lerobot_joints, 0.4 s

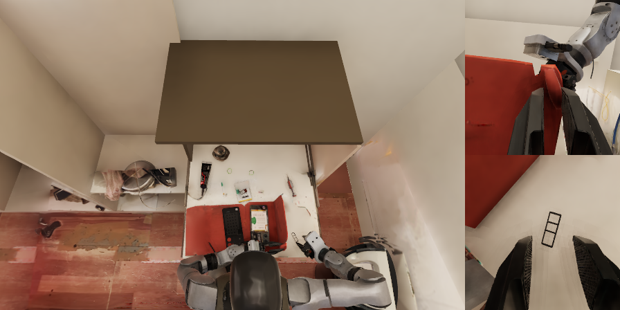R joints 11 -110 55 -22 66 -33 9, 163 -219 37, 52 47 -71, 64 -76 -4, 32. L joints -27 26 -75 3 -33 -37 -16, 134 -123 107, 10 -95 29, -99 -7 8, 12. Camera 56 59 1055, 43 -1 -90, -1 -100 1
{"right_j1.pos": 10.9, "right_j2.pos": -110.0, "right_j3.pos": 54.7, "right_j4.pos": -22.3, "right_j5.pos": 65.6, "right_j6.pos": -33.0, "right_j7.pos": 9.0, "right_grip.pos": 39, "left_j1.pos": -27.0, "left_j2.pos": 26.2, "left_j3.pos": -75.5, "left_j4.pos": 3.1, "left_j5.pos": -32.6, "left_j6.pos": -37.1, "left_j7.pos": -15.5, "left_grip.pos": 14}

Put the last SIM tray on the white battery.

{"right_j1.pos": 6.6, "right_j2.pos": -99.6, "right_j3.pos": 51.7, "right_j4.pos": -19.7, "right_j5.pos": 61.7, "right_j6.pos": -22.3, "right_j7.pos": 7.4, "right_grip.pos": 38, "left_j1.pos": -26.9, "left_j2.pos": 26.8, "left_j3.pos": -76.0, "left_j4.pos": 3.0, "left_j5.pos": -32.1, "left_j6.pos": -36.3, "left_j7.pos": -15.4, "left_grip.pos": 0}
